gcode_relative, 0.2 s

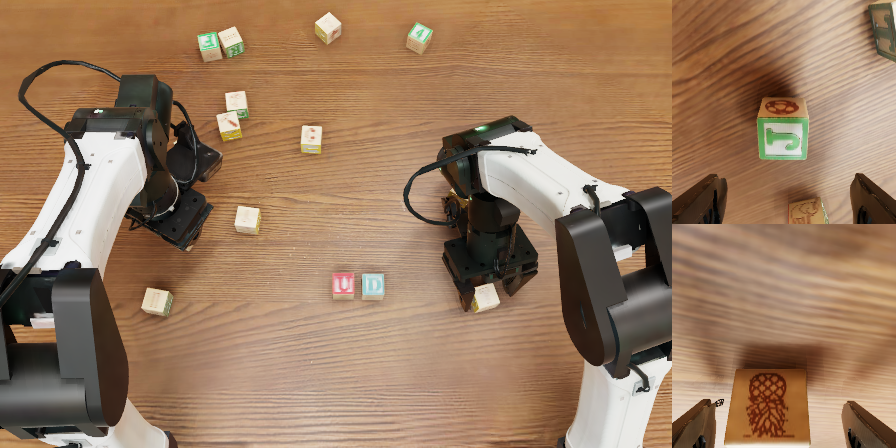R 239 -164 24, -46 -13 -88, 26 -96 0, 60. L 323 253 73, -1 0 -100, -50 -87 0, 55. Camera 33 48 892, 33 -1 -94, 0 -100 1

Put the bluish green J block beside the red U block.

T1 G91 G1 X9.0 Y2.7 Z15.6 A1.1 B-2.6 C0.2 S59.9
T2 G91 G1 X-0.2 Y0.4 Z-13.5 A0.0 B1.5 C0.0 S54.1
